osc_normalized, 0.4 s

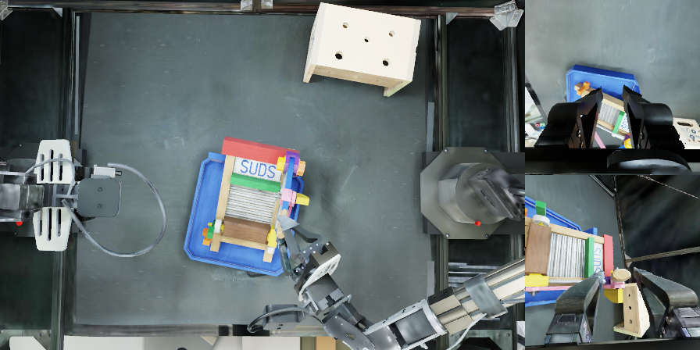R -60 -47 228, 71 57 -40, 54 -9 83, 38. L -6 251 248, 0 -26 -97, 100 1 0, 22. Camera -4 -1 859, 5 -2 -100, 1 -100 2

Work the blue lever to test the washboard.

[0.005, -0.001, -0.003, 0.000, 0.000, 0.000, -0.27, 0.000, 0.000, 0.000, 0.000, 0.000, 0.000, 0.25]
